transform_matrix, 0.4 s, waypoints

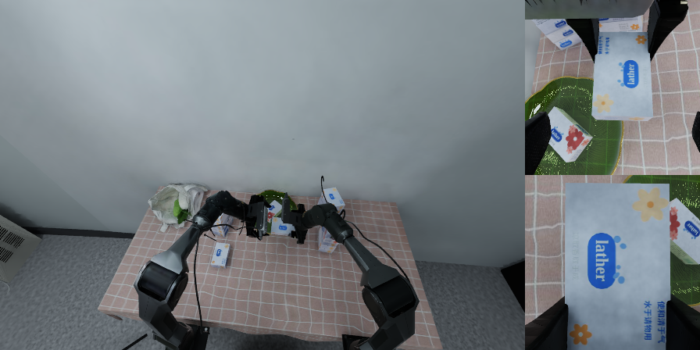R 364 -62 178, 23 34 -91, 97 -2 23, 55. L 356 39 237, 18 -66 -73, -97 2 -26, 99. Camera -43 29 962, 65 4 -76, 7 -100 1
right matrix: -0.057 0.972 0.227 0.364 0.942 -0.023 0.335 -0.062 0.331 0.233 -0.914 0.178; gripper: 0.055
left matrix: -0.188 -0.966 0.176 0.356 -0.747 0.024 -0.664 0.039 0.637 -0.256 -0.727 0.237; gripper: 0.099

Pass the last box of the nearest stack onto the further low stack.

right matrix: -0.060 0.971 0.232 0.364 0.936 -0.025 0.350 -0.059 0.346 0.238 -0.908 0.185; gripper: 0.016
left matrix: -0.180 -0.970 0.161 0.354 -0.745 0.027 -0.666 0.038 0.642 -0.240 -0.728 0.234; gripper: 0.100
